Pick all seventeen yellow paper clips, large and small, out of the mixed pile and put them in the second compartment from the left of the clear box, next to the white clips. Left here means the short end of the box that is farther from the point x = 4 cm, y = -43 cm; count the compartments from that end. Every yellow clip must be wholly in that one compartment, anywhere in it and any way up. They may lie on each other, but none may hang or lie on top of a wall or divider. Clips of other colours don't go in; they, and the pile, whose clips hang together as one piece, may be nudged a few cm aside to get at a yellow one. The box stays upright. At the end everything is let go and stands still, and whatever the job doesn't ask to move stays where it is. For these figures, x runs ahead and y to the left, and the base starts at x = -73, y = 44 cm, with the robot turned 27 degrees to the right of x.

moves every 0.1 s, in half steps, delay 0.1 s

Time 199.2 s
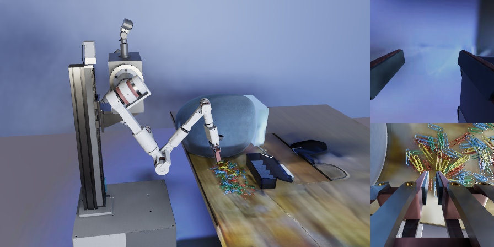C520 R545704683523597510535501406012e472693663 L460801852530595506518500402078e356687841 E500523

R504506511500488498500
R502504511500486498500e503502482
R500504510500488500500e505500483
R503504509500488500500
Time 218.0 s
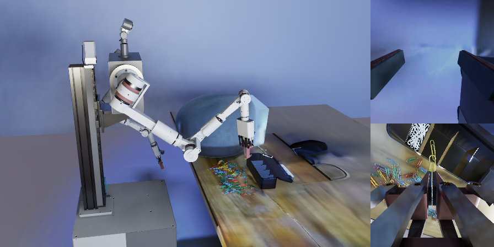C520 R580691665512599502557495418001e509671653 L460801852530595506518500402078e356687841 E500523

R517488509504518499500
R503496505
hold
hold
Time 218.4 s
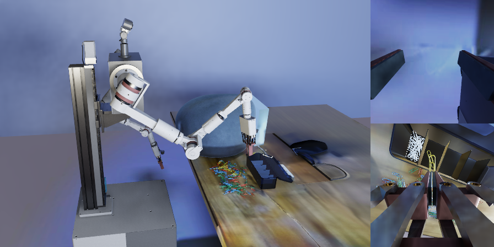C520 R583689667513599503546497411001e510669656 L460801852530595506518500402078e356687841 E500523

hold
R508506503502506498500
R517512509502512498500
R520512512502512498500
R520512514504510499500
R520512512504510501500
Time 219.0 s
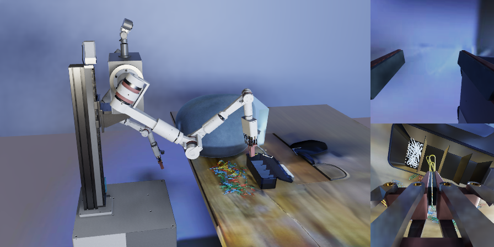C520 R587692669515599504540497408001e510669658 L460801852530595506518500402078e356687841 E500523

R520512512502512500500
R513508508502508498500
R507514505
R508522503500504500500
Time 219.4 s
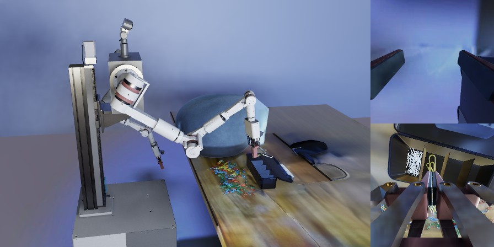C520 R590694670516599504534499406001e510668660 L460801852530595506518500402078e356687841 E500523

R505526505
R505526505500504500500
R505526505502506500500
R505526505
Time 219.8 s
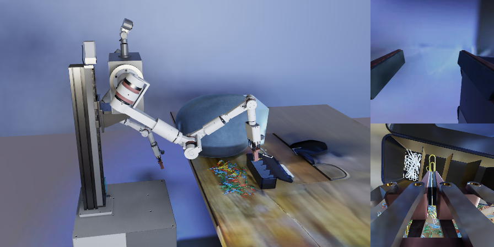C520 R592700672516599504531499405001e509670661 L460801852530595506518500402078e356687841 E500523

R506524503500502500500
R502526502
R500526502
R500526500
